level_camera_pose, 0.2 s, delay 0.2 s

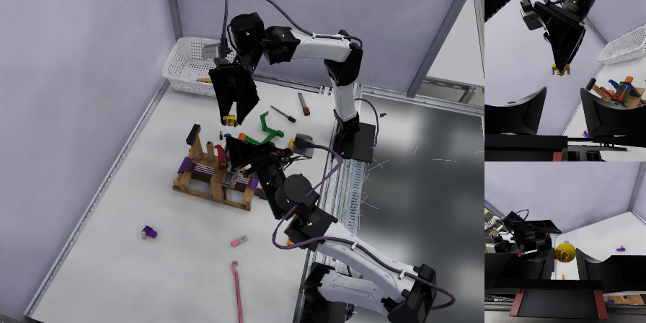R -30 628 563, -34 10 -94, -86 38 35, 40. L -8 656 509, -36 -24 90, 51 76 40, 66. Camera 1074, -1 82 57, 100 1 0
R493657391466510406414538535040 L498664377464476590551576540066

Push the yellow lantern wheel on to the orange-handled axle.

R494657389469508405413538532000 L498661378464474590550576542066
